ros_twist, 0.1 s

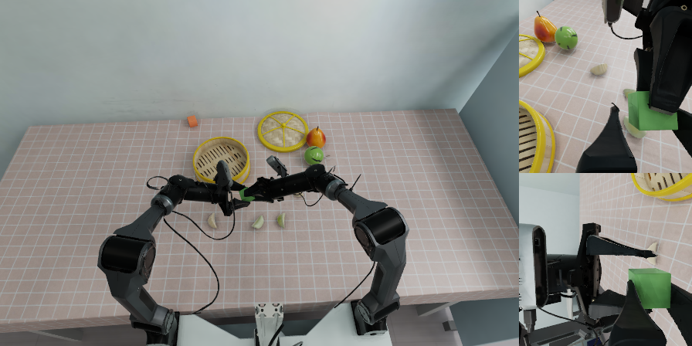R 333 27 172, 6 89 -46, 6 -46 -89, 32. L 335 52 164, 17 -81 -56, -97 -23 4, 56. Camera -159 10 1023, 56 -1 -83, -5 -100 -2

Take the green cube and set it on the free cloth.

right_twist: {linear: {x: 0.000, y: 0.000, z: 0.000}, angular: {x: 0.00, y: 0.00, z: 0.00}}
right_gripper: {position: 0.018}
left_twist: {linear: {x: -0.004, y: -0.003, z: 0.001}, angular: {x: 0.00, y: 0.00, z: 0.00}}
left_gripper: {position: 0.018}
